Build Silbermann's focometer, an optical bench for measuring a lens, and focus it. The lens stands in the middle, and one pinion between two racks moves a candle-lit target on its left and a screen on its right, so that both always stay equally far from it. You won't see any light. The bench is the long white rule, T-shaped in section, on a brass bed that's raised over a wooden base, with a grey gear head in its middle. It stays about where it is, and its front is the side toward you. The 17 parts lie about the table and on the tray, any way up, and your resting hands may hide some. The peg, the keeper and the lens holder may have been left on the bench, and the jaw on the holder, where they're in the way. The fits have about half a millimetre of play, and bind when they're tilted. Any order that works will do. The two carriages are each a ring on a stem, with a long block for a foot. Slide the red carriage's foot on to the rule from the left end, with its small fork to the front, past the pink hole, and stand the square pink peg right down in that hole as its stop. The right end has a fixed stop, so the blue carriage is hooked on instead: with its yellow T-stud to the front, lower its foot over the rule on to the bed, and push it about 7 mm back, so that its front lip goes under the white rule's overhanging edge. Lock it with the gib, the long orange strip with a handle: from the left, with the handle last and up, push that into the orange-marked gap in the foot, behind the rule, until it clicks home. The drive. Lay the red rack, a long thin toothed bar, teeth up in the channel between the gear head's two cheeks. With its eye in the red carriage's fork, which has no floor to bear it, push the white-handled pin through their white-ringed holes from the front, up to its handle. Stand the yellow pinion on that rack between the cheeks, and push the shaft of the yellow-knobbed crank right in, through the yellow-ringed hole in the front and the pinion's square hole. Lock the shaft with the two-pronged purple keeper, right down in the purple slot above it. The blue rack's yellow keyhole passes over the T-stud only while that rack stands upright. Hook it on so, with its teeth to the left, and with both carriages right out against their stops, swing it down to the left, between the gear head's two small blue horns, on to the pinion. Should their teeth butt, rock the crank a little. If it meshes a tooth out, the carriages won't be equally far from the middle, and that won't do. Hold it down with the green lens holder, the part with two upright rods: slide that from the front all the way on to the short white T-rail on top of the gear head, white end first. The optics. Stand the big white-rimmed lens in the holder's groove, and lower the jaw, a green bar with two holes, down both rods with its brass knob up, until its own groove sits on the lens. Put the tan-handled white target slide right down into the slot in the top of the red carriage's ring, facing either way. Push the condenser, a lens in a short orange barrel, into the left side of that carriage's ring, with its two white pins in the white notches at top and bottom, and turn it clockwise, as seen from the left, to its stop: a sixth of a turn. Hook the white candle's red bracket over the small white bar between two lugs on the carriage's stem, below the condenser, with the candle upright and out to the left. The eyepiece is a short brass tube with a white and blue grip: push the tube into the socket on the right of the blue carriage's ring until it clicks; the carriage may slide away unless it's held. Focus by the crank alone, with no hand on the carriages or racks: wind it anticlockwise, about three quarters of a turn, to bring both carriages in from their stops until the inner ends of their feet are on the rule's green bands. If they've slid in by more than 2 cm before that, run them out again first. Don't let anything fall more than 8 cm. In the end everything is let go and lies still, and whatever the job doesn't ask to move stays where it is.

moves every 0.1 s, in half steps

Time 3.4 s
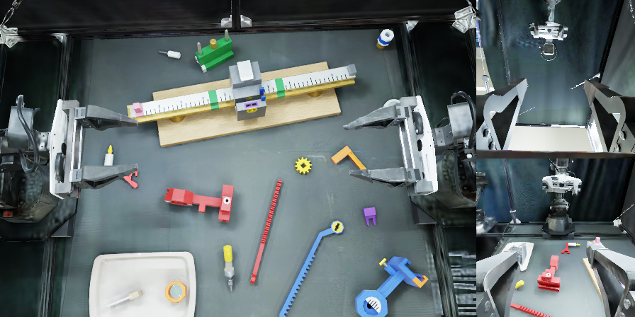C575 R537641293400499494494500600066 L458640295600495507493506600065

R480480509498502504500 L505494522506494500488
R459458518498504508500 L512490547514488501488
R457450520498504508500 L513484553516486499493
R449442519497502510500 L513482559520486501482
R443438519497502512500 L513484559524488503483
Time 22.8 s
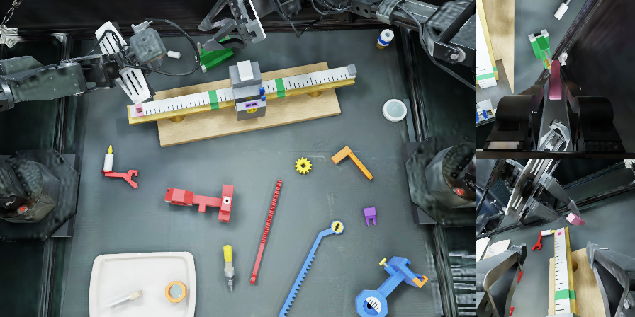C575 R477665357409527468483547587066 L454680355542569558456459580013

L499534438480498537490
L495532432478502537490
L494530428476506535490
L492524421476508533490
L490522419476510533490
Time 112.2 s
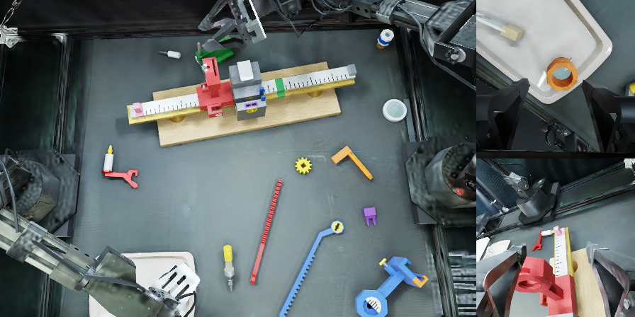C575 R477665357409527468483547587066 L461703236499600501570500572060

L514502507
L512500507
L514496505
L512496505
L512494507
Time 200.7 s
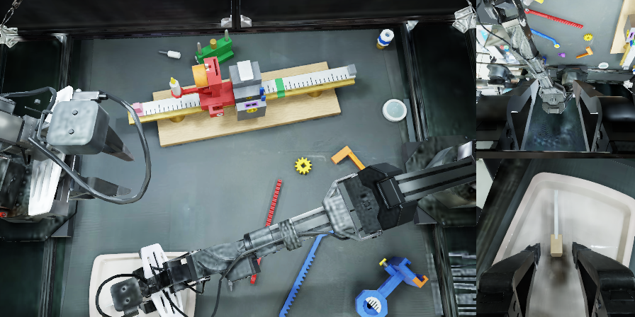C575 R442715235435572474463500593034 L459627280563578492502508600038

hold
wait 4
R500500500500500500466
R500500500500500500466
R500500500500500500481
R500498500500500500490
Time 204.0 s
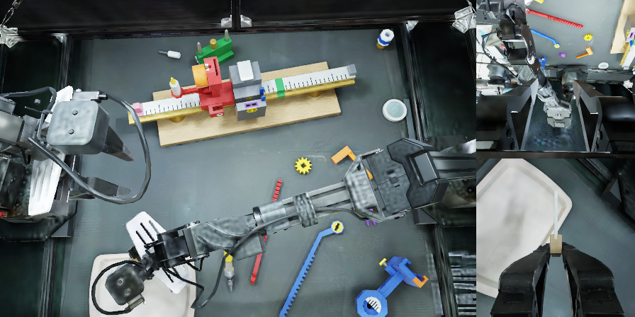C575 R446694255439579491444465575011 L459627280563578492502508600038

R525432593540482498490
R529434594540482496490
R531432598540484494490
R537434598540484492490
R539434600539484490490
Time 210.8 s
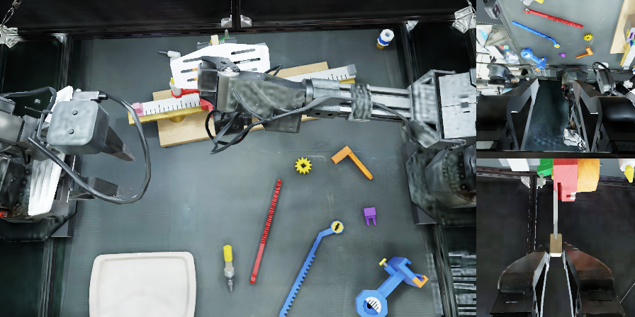C575 R486651345487570570402500483012 L459627280563578492502508600038

R506512506
R506520506
R506520506
R506526504
R506532504502502494490
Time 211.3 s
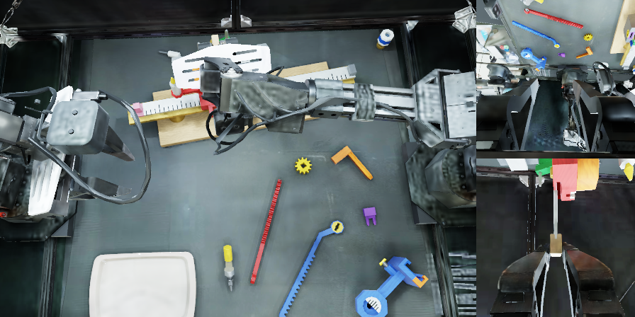C575 R486651345486569571402498483012 L459627280563578492502508600038

R504536504500502494490
R504540506500500494490
R504548506498500492490
R500500500500500500490
hold
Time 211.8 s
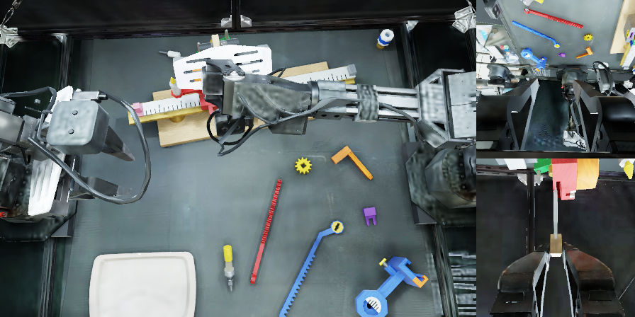C575 R486651345484568571402496482012 L459627280563578492502508600038

R500504500
R500504502
R500504502
R500506502
R496510502500498496490
R492516504498498492490
R490518503499498488490
R494518502499498490490
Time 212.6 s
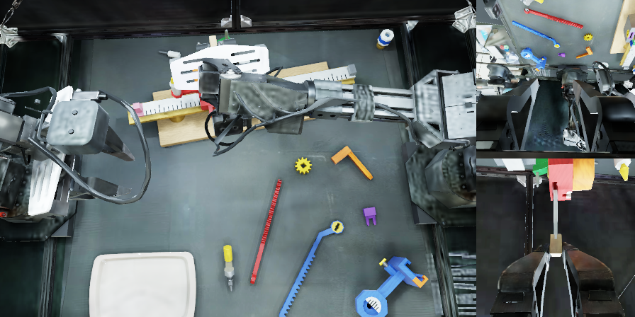C575 R485651345485570570402498481012 L459627280563578492502508600038

R498512502500500494490
R500512502
R498510504
R498512504
R500510504
R498512504
R500514504
R500514504
R500514504
R500514502
R500514504
R500512504
R500514504
R502516504500500494490
R505518510500500494490
R504522508500500492490
R502528506500500492490
R502532506501500490490
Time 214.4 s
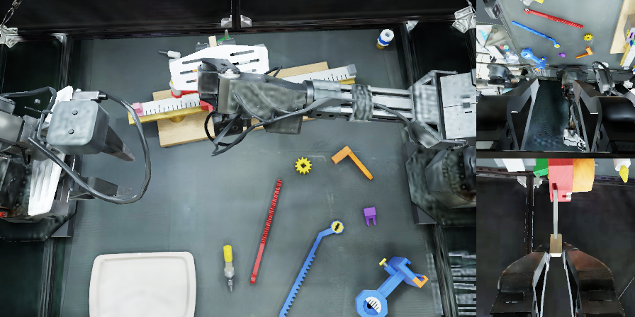C575 R485652345485570570402498481012 L459627280563578492502508600038

R500538506501500488490
R502536506501500490490
R502530506500498492490
R504530506500498494490
R506528506
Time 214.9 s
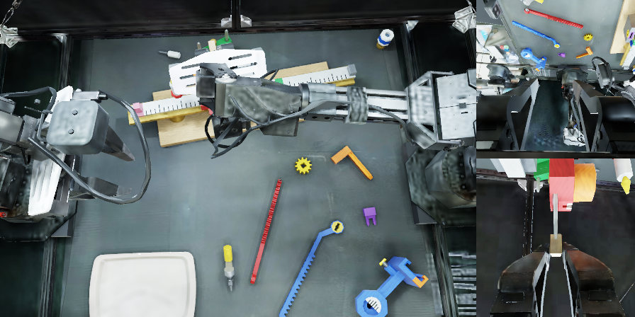C575 R484655345486570570402501480012 L459627280563578492502508600038

R506526506
R506524504
R506522504
R506522506
R506522504
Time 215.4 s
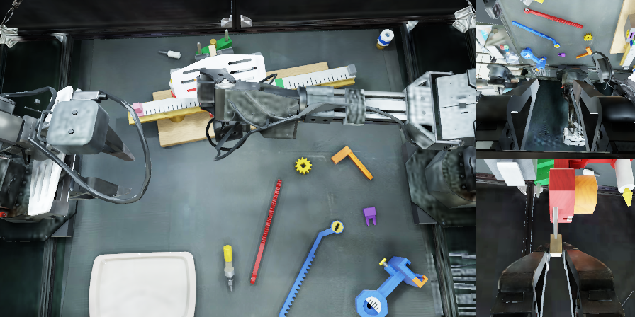C575 R484659345486570570402501480012 L459627280563578492502508600038

R506524504
R506522506
R506522506
R506524504
R506524506
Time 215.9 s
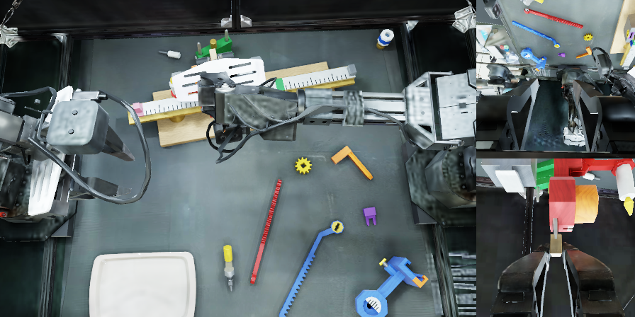C575 R484662345486570570402501480012 L459627280563578492502508600038

R506524506
R506524504
R506526504
R506522504
R504524502
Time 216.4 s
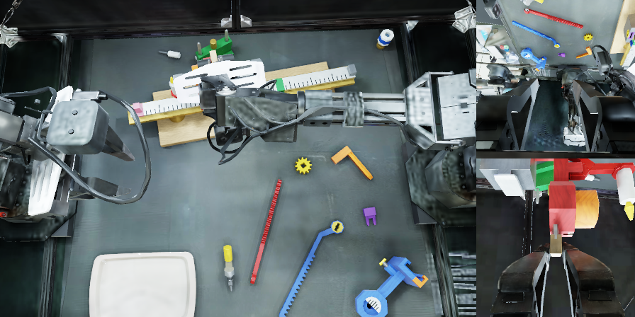C575 R484663345486570570402500480012 L459627280563578492502508600038

R506522504
R506520504
R506520504
R506520504
R504520504
R506520504
R504518504
R506520504
R506518506
R506520504
R504520504
R506520504
R504518504
R502516504
R504516504500500496531
R502516504500500496531
R502518502500500494524
R504516504500500494506
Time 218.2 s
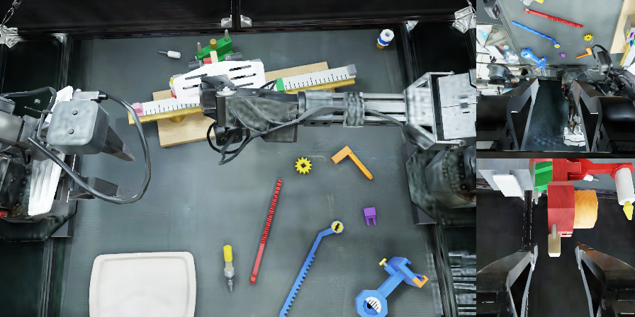C575 R484663345485570570402500479041 L459627280563578492502508600038

R504516506
R504516504
R504516504
R506516506
R506516506
R504516504
R504516504
R504516504
R504516504
R504516506
R504516504
R504516504
R504514506
R504516504
R508492494500502498500
R513470485
R516478465496502500500
R515488449492500500500
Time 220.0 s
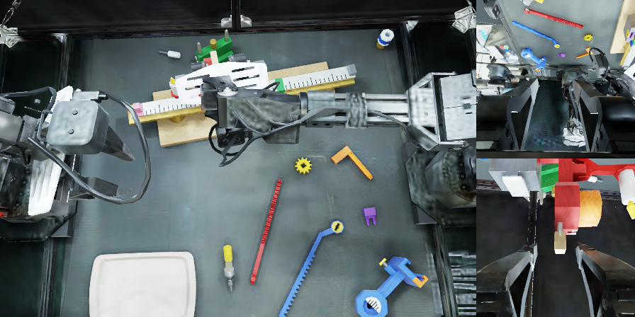C575 R486662342487571569402501481042 L459627280563578492502508600038

R515516437486500501500
R519542433480500499500
R517540447480500501500
R519546451480502501494
R521554449478504501494
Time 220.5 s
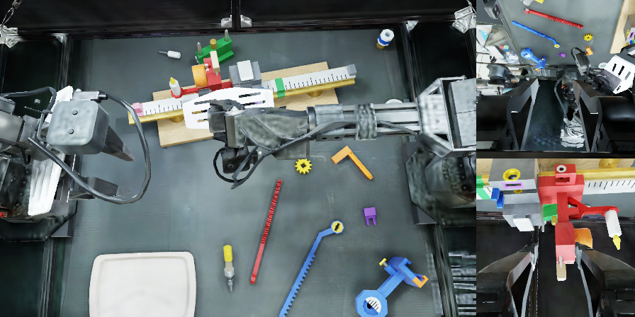C575 R489671331487580559401497483039 L459627280563578492502508600038

R523562443476506501500
R516542459482504501500
R520540457482504501500
R527546451478506501500
R531556443476508501500
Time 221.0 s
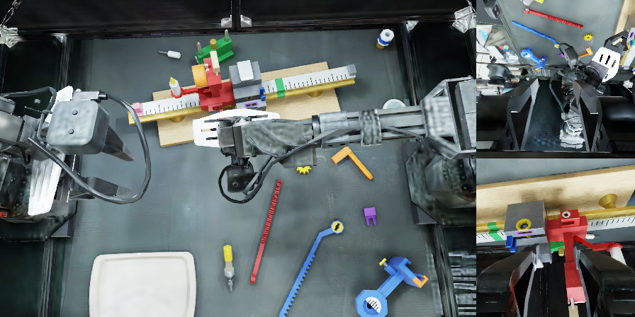C575 R493682321489588546401493489037 L459627280563578492502508600038

R524540457482506499500
R528540457482508497494
R536546452480510497494
R543554444476512499500
R530536457482508499500
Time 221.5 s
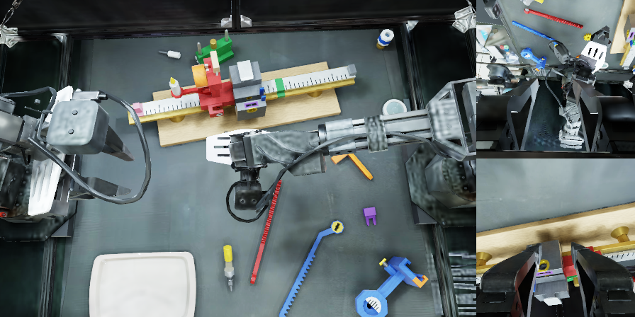C575 R499692312492594533400492498032 L459627280563578492502508600038

R532534456482510497500
R540542452480514497500
R549548444478516497500
R553548441476518495500
R553544443476520495500
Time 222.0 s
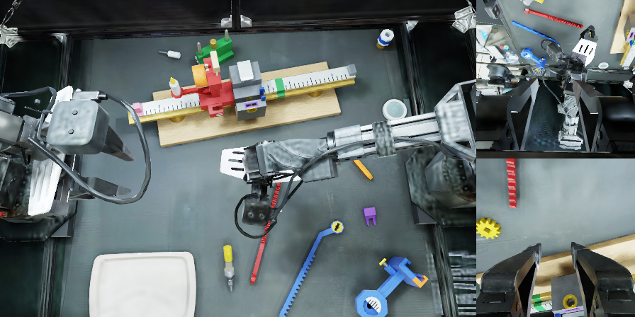C575 R507701302496598519401494511032 L459627280563578492502508600038

R551542447478520493500
R536526462486512495500
R534522468488510495500
R531522472490510495500
R531522472490510495500
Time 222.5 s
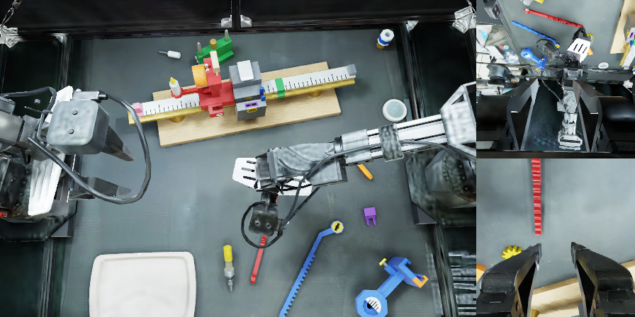C575 R513706295500600509403497522032 L459627280563578492502508600038

R529518475490510495500
R525514477492508498500
R521512481494506498500
R519512483494504498500
R521512483494504496500
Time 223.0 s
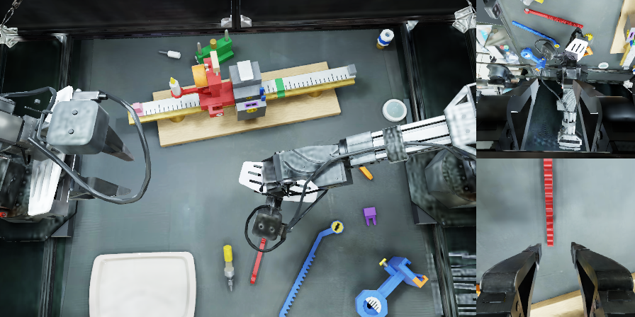C575 R517709292500600505404499527032 L459627280563578492502508600038

R521512483494506496500
R521512483494506496500
R517510487496504496500
R512506491
R510506493
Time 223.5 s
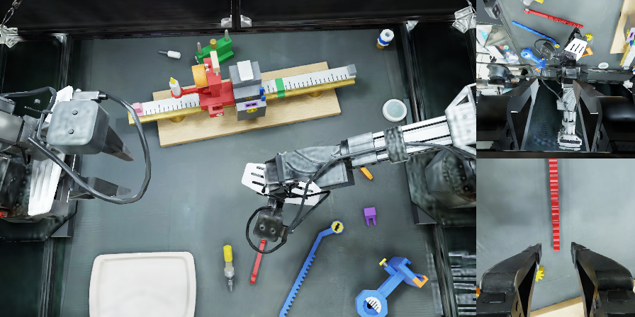C575 R518710290501600503405500530032 L459627280563578492502508600038

R510506493
R510506493
R512506493
R512506493
R506502494
R504502498
R506502498
R504502498
R504502498
R504502498
R504502496
R506502496
R506502498
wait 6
R500506502
R500512502500498498500
R500518502
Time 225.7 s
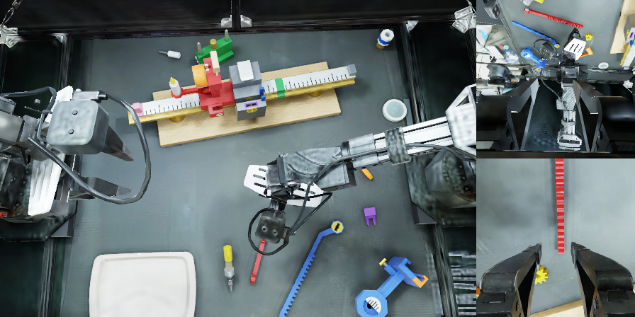C575 R519710289502600502405501530032 L459627280563578492502508600038

R502522502498498496500
R502528502498496494500
R500528504498496496500
R500528506
R500522506
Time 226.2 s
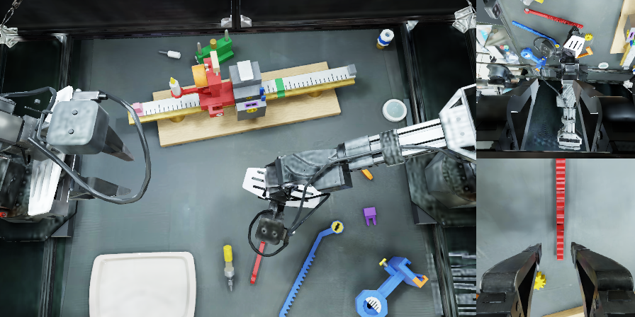C575 R519713289502600501404502528032 L459627280563578492502508600038

R504524506
R502526506
R504528506
R504528504
R504530504
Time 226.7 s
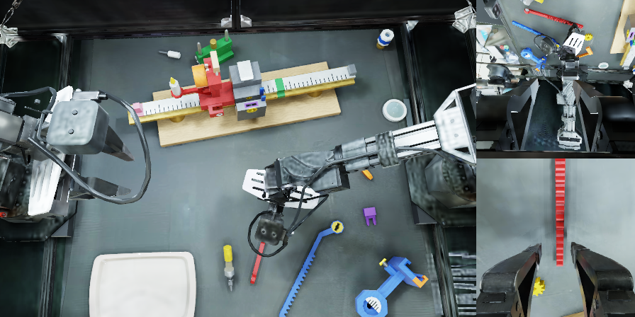C575 R519716289502600501404502528032 L459627280563578492502508600038

R504526504
R506524504
R504524504
R504526504
R504524504
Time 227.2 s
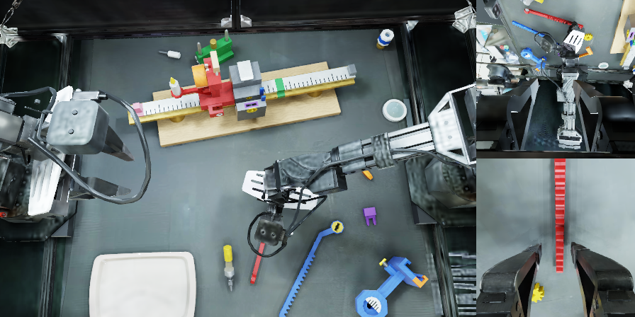C575 R519719289502600501404502528032 L459627280563578492502508600038

R504520504
R506518506
R506514504
R504514504
R504514504
R504514504
R504512504
R504512506
R504512506
R504512504
R504512504
R502512504
R504512504
R504512504
R504512504
R504512504
R504512506
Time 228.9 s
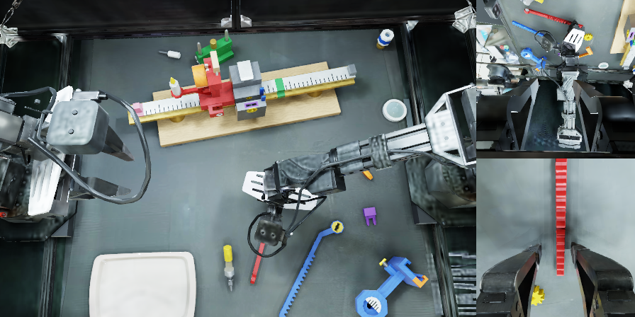C575 R519720289503600501404502528032 L459627280563578492502508600038

R502508504
R502508504
R502508504
R502508504
R502508504
R502508504
R500506504
R502506506
R502508506
R502508506
R502508504
R502508504
R502508504
R502508504500500498469
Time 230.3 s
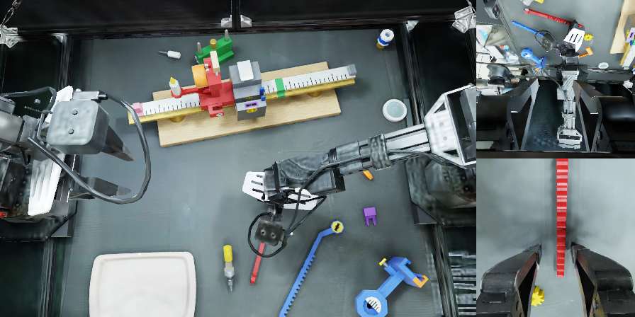C575 R519720289503600501404503528024 L459627280563578492502508600038

R502508504500500498469
R502506502500500498483
R502504498500500498492
R502502500500500498492
R502502500500500498492
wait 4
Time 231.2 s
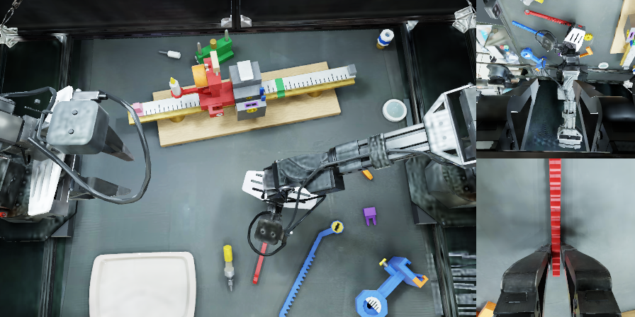C575 R519720289503600501404503528009 L459627280563578492502508600038

hold
R490476503500502504492
R482450507498504506492
R481430521500510506492
R482418535500518506492
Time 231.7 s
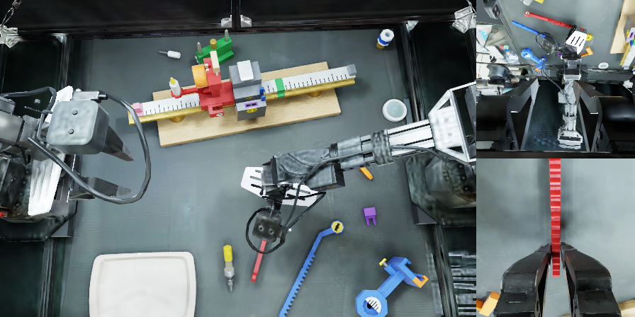C575 R519715291505600501405504530009 L459627280563578492502508600038

R485416557500528506492
R486416573500536506492
R490412584500542506492
R494410588502544506492
R500408588502544506492
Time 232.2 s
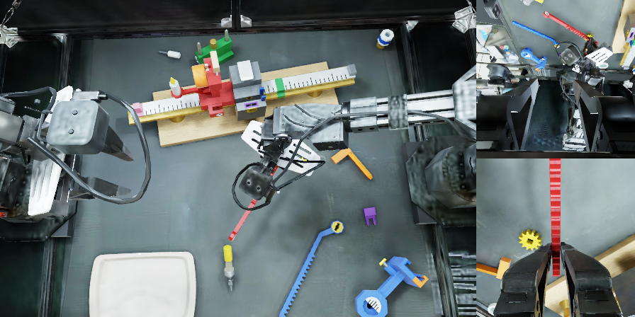C575 R519700307506600500417505555009 L459627280563578492502508600038

R506408588502544506492
R514422585502544506492
R518434579502542506492
R511450557502530506492
R519464555502530504492
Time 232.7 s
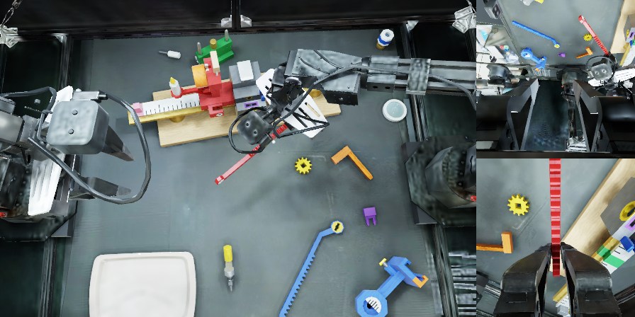C575 R524690323507600499437505577009 L459627280563578492502508600038

R529472560502536504492
R524478549502530504492
R531482556502532504492
R537482558502536504492
R530484544502528504492
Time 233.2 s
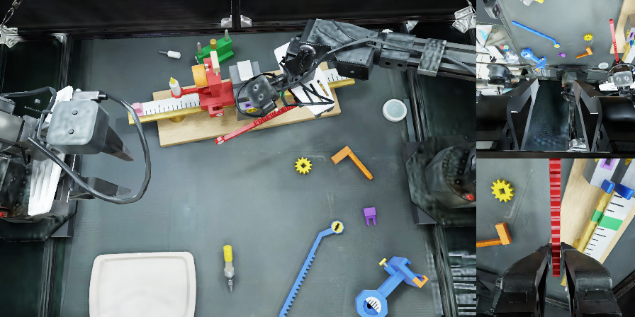C575 R530687335506600499457504590009 L459627280563578492502508600038

R534484548502530504492
R534486546502532504492
R528488537502526504492
R526494537502524504492
R525500529502520504492
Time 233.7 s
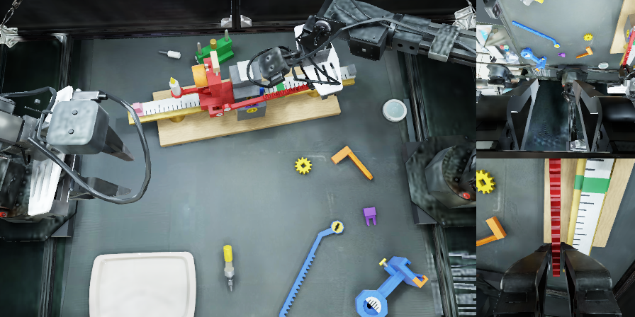C575 R536687342506600497474504596009 L459627280563578492502508600038

R517500521502516504492
R515508519502512502493
R513514515502510500493
R508516506
R506518504
